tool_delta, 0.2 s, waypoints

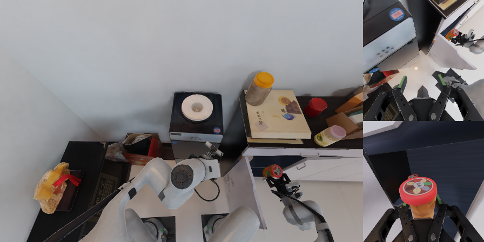R 587 1151 271, -24 10 97, 97 6 24, 71. L 92 786 213, 32 89 34, 75 -2 -66, 86. Camera 1305, -3 86 51, 100 4 0

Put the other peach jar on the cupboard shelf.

R483512495498496494460 L493484487504502497500
